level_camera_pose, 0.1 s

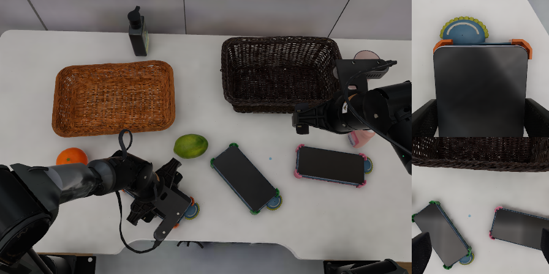R 233 670 289, -12 94 31, 99 9 10, 99. L -88 871 171, 18 98 -3, -58 8 -81, 75. Camera 907, 1 94 35, 100 -1 0
R558668322488594531599509510099 L478718293518598497442508419075

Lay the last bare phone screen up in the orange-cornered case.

R558668322488594531599509510100 L477718292518598496441507419034
